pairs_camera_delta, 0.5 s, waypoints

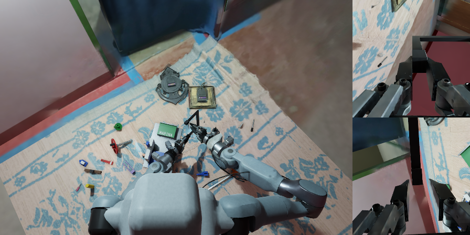R 84 48 1277, -60 -50 62, 9 74 67, 26. L 73 116 1377, 61 -58 53, -11 -73 -67, 15. Camera 1555, 0 -35 -94

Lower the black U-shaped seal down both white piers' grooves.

R: position x=+64 y=+94 z=+28 rotation rx=-0.1 ry=-0.3 rz=-0.1 grip=+1 | L: position x=-5 y=-8 z=-21 rotation rx=+7.6 ry=+3.3 rz=+6.2 grip=-15
